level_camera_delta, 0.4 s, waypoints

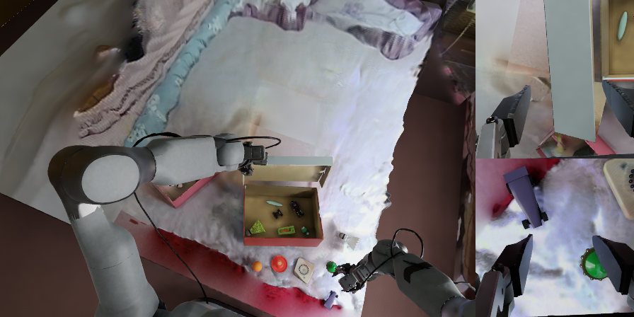R 386 1218 71, -25 96 -16, -52 0 85, 57. L 50 944 463, 25 89 37, -2 39 -92, 65. Camera 1289, 0 90 44, 100 0 0

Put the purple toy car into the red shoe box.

R489499477499476502499 L500500500500500500499
